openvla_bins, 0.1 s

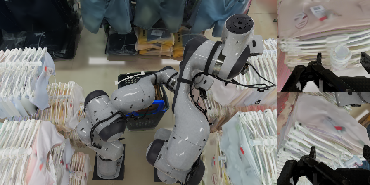R 393 -120 842, 35 19 92, -61 -70 38, 88. L 386 -10 1151, 49 34 80, -4 -91 41, 74. Camera 1983, -1 -48 -88

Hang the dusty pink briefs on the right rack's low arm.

128 128 128 128 128 128 255 129 129 130 128 128 129 193
